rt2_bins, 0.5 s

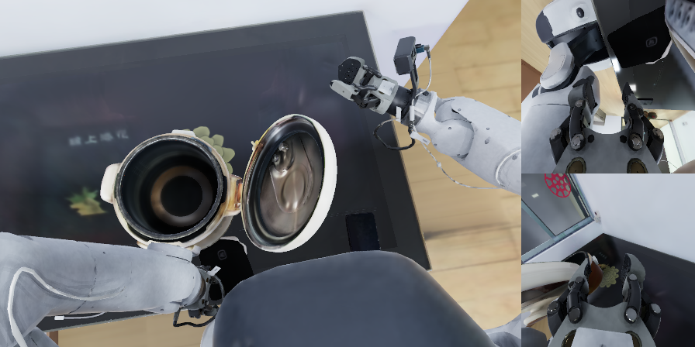R 547 -178 388, 56 83 2, 78 -51 -37, 55. L 168 151 173, -18 -16 -97, 95 -28 -13, 46. Camera 189 33 1027, 27 -4 -96, -15 -99 0

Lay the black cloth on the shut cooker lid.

0 110 122 113 144 119 134 120 126 121 111 138 122 141 146
